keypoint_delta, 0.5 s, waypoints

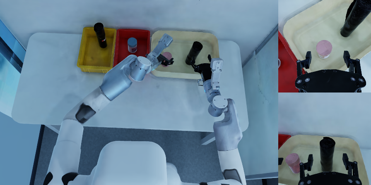R 301 978 538, -11 21 97, 99 0 11, 69. L 134 1006 569, 48 64 60, 79 -1 -62, 69. Camera 1163, 1 94 35, 100 -1 0

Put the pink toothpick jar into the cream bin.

R500500500496500499505500500 L499500501503501498495500504
